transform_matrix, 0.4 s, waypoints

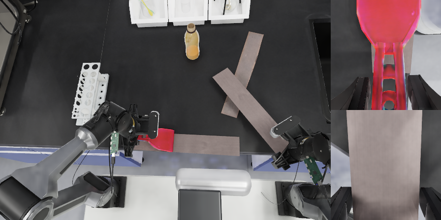R 131 -267 62, 15 11 -98, 57 -82 -1, 64. L 173 198 83, 4 -1 -100, -100 3 -4, 35. Camera -20 -9 834, 34 14 -93, 4 -99 -14
right matrix: 0.808 0.571 0.145 0.131 0.561 -0.821 0.107 -0.267 0.180 -0.005 -0.984 0.062; gripper: 0.064
left matrix: -0.032 -0.999 0.044 0.173 -0.999 0.032 -0.007 0.198 0.006 -0.044 -0.999 0.083; gripper: 0.035

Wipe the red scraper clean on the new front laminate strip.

right matrix: 0.808 0.570 0.146 0.131 0.560 -0.821 0.107 -0.267 0.181 -0.004 -0.983 0.062; gripper: 0.024
left matrix: -0.040 -0.999 0.019 0.170 -0.993 0.038 -0.111 0.209 0.110 -0.023 -0.994 0.090; gripper: 0.000
